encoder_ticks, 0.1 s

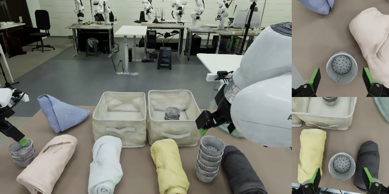R joints 13 -51 18 -159 9 132 14, 344 -228 205, 41 7 -91, 17 -99 0, 87. L joints -9 -39 21 -164 2 142 39, 383 440 111, 29 -18 -94, -51 -86 0, 86. Camera -103 -22 562, 88 2 -48, 3 -100 2
2195,1473,2249,236,2145,3553,2213,87,1950,1604,2291,177,2067,3665,2491,86

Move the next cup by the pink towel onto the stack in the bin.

2195,1473,2249,236,2145,3553,2213,87,1947,1612,2295,174,2066,3676,2493,87
